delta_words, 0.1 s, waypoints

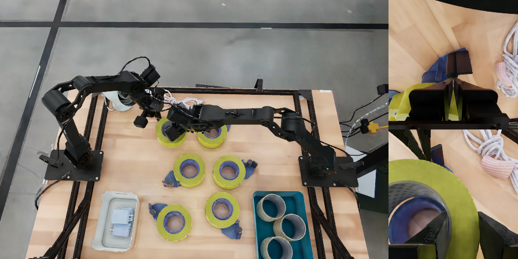R -56 949 471, -39 81 44, 75 0 66, 26. L -149 977 506, 41 89 -18, 41 -1 91, 0. Camera 1040, 0 91 42, 100 0 0

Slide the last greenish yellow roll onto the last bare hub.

R down 17 near 1 ccw 1 close 26 L left 3 down 5 near 2 cw 1 tipleft 2
